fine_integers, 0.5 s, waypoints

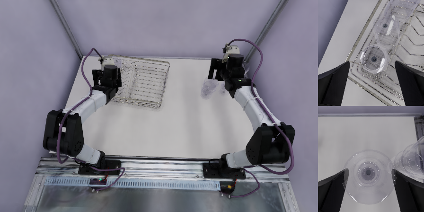R 441 -277 233, 89 -1 -46, -2 -100 -1, 82. L 419 309 165, 80 41 -44, 34 -91 -23, 82. Camera -150 14 889, 50 1 -87, 3 -100 1
44089,-27734,23302,26826,-290,16268,8155,41857,30933,16528,-23710,-2596,-13845,8222

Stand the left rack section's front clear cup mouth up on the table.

44125,-27263,23271,26867,1,16570,6824,43333,31834,12353,-24318,-1837,-12712,8181
